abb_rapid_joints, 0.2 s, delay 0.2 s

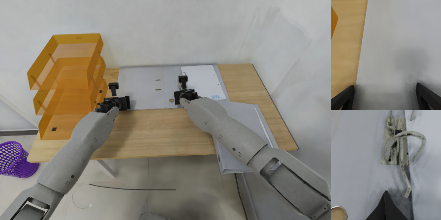R joints -46 -8 68 64 -66 -31 -32, 728 154 17, 68 27 -69, 39 -92 3, 0. L joints -3 34 -2 -96 54 37 -32, 600 463 14, 71 25 -66, 34 -94 1, 77. Torso joints -362. Base. Head 16 55. Camera 139 73 694, 56 17 -81, 27 -96 -1
T_ROB_R: MoveAbsJ [-46.0,-7.7,68.1,63.7,-65.5,-30.6,-32.5], vmax, fine, tool0;
T_ROB_R: g_MoveTo 0.0;
T_ROB_L: MoveAbsJ [-3.4,33.8,-2.4,-95.9,54.5,37.0,-31.9], vmax, fine, tool0;
T_ROB_L: g_MoveTo 77.3;
Set_torso [-361.6];
Set_base [0.0,0.0,0.0];
Set_head [15.7,54.7];

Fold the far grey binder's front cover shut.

T_ROB_R: MoveAbsJ [-45.6,-7.5,68.3,63.7,-66.0,-31.2,-31.9], vmax, fine, tool0;
T_ROB_L: MoveAbsJ [-3.5,33.9,-1.8,-97.5,56.1,39.2,-31.5], vmax, fine, tool0;
T_ROB_L: g_MoveTo 76.5;
